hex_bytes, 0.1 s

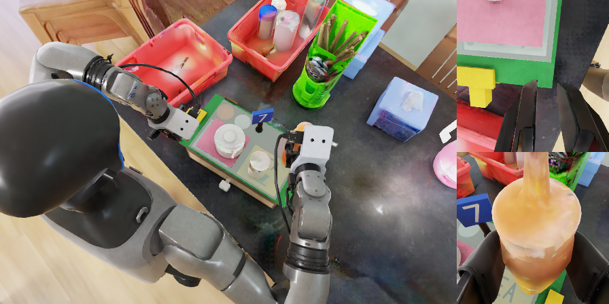R 154 578 246, 7 46 88, 99 3 -10, 39. L -121 668 290, 31 95 -8, -50 9 -86, 15. Camera 809, -1 94 35, 100 1 0

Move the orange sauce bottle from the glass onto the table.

8158C780E7907C480AB14800800800800800800D38
